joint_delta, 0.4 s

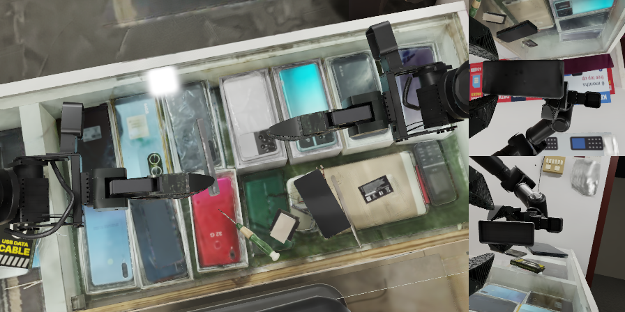R joints -62 -60 88 -85 -114 42 53, 377 -95 183, 0 100 -5, 18 -5 -98, 59. L joints -66 56 -94 -96 124 42 -33, 325 6 169, -11 -98 -16, -12 -15 98, 47. Camera 156 3 1054, 22 -5 -97, -20 -98 0

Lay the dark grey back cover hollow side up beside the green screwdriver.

R528532473499482491475501 L499466504564443512398489
